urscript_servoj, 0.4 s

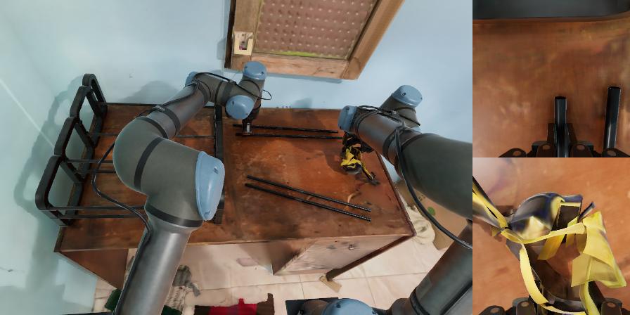R joints -104 -116 -98 -53 96 184, 574 -560 59, 4 11 -99, 30 95 12, 46. L joints -114 -146 -52 -73 89 -113, 693 -157 17, 0 0 -100, 100 -3 0, 10. Camera 4 8 856, 56 -12 -82, -7 -99 10
servoj([-1.8128, -2.0293, -1.7167, -0.9306, 1.6733, 3.2067]) # right
rq_move(122) # right
servoj([-1.9958, -2.5474, -0.9011, -1.2681, 1.5448, -1.9722]) # left
rq_move(225) # left

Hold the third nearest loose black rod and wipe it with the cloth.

servoj([-1.8136, -2.0225, -1.7283, -0.9268, 1.6732, 3.2058]) # right
rq_move(236) # right
servoj([-1.9964, -2.5432, -0.9032, -1.2702, 1.5447, -1.9728]) # left
rq_move(255) # left
